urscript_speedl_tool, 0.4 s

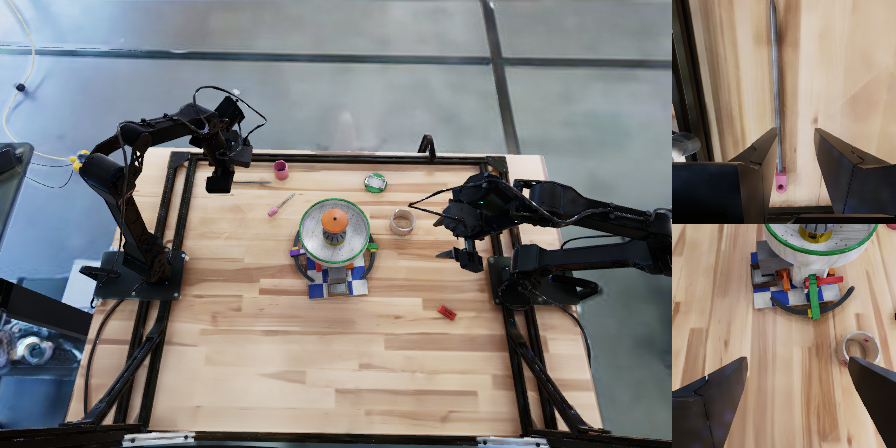R 237 822 346, -59 81 1, 3 1 100, 71. L -286 961 595, 7 100 0, -3 0 -100, 26. Camera 1024, 1 91 42, 100 -1 0

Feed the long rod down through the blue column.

speedl(in_tool([-0.009, -0.004, -0.005, 0.00, 0.00, 0.00]), a=5) # right
rq_move(29) # right
speedl(in_tool([-0.013, -0.011, 0.004, 0.01, -0.09, -0.02]), a=5) # left
rq_move(177) # left
